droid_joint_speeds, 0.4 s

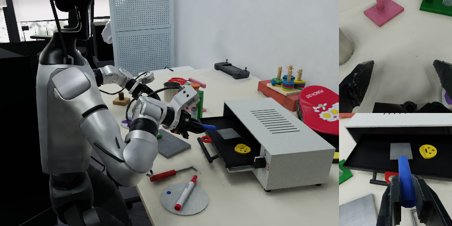R joints -32 -51 36 -43 89 22 -73, 313 -97 118, 87 10 -47, 5 -99 -11, 15. L joints -5 52 15 8 -21 26 -53, 305 293 32, 69 -43 -58, -53 -84 -1, 83. Camera -17 -776 510, 30 85 -42, 94 -33 0

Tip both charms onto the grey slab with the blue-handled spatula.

[-0.01, 0.04, 0.02, 0.03, -0.03, -0.02, -0.03, 1.00, 0.00, 0.00, 0.00, 0.00, 0.00, 0.00, 0.00, 0.00]
